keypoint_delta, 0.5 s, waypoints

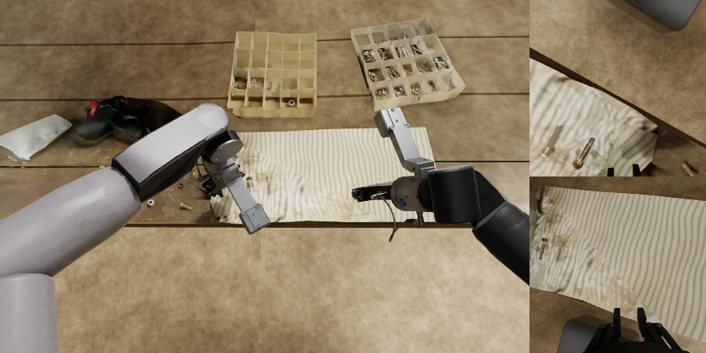R 181 747 347, -28 87 40, 95 20 23, 20. L -103 823 391, -4 99 11, -86 3 -51, 22. Camera 858, -2 89 46, 100 2 0

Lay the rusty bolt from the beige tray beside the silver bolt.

R500500500505501501496499499 L424505480483496474450498515
